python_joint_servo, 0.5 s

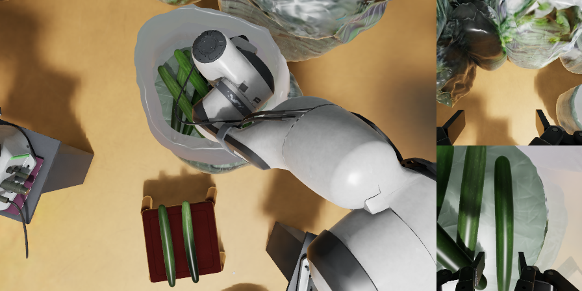R joints 54 38 -2 -110 -15 135 34, 379 -60 484, 4 -29 -96, 48 -83 27, 47. L joints 6 -62 5 -162 2 127 7, 350 536 888, 46 2 -89, 2 -100 -2, 88. Camera 169 -14 1431, 5 -4 -100, 35 -94 6
right.servo_j([0.936, 0.672, -0.040, -1.917, -0.260, 2.358, 0.588])
right.gripper.move(0.047)
left.servo_j([0.101, -1.089, 0.086, -2.825, 0.037, 2.211, 0.124])
left.gripper.move(0.088)

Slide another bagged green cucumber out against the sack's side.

right.servo_j([0.935, 0.684, -0.040, -1.911, -0.272, 2.361, 0.592])
